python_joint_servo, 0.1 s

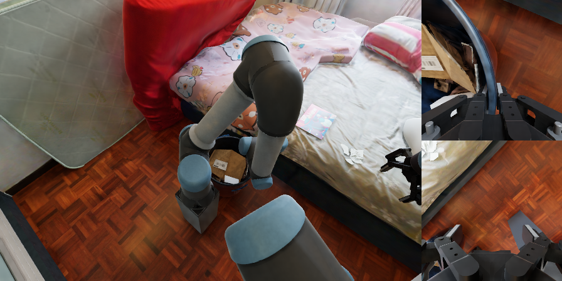R joints -204 -116 117 -90 -90 18, 333 -250 718, 0 0 -100, -68 -74 0, 85. L joints -224 -59 144 -166 -86 -69, 327 145 303, -7 17 -98, 41 -89 -18, 9. Camera -194 10 1275, 43 37 -83, 66 -75 1
right.servo_j([-3.562, -2.026, 2.035, -1.573, -1.566, 0.323])
right.gripper.move(0.085)
left.servo_j([-3.908, -1.033, 2.520, -2.893, -1.499, -1.200])
left.gripper.move(0.009)

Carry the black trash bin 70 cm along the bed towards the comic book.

left.servo_j([-4.007, -1.013, 2.414, -2.801, -1.512, -1.277])
left.gripper.move(0.000)
